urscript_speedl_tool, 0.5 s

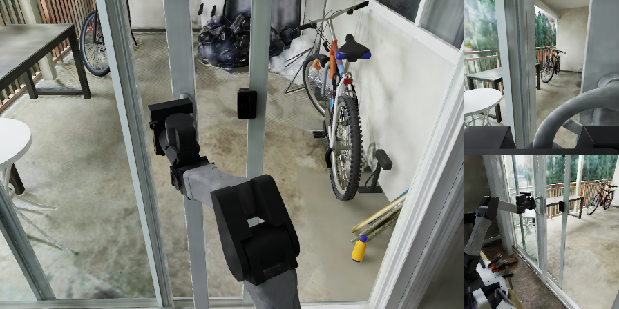R -181 469 777, -43 -6 90, 90 0 43, 20. Camera 723, 0 57 82, 100 0 0

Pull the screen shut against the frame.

speedl(in_tool([0.008, 0.023, -0.021, -0.07, 0.03, 0.00]), a=5)
rq_move(70)
